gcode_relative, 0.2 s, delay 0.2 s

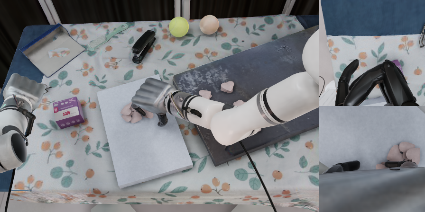R 388 102 47, -20 14 -97, 55 83 1, 45, tips -14 92 126, -24 130 141, -27 82 85, -45 82 84, -55 84 61. L 371 417 105, -13 11 -99, 99 -2 -13, 53, tips 32 86 125, 48 131 135, 39 81 78, 58 80 75, 65 81 52. Camera 21 16 740, 50 8 -86, 4 -100 -7

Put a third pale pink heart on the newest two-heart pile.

T1 G91 G1 X1.8 Y-2.4 Z-2.1 A0.0 B0.0 C0.0 S44.6
T2 G91 G1 X0.0 Y0.0 Z0.0 A0.0 B0.0 C0.0 S55.5
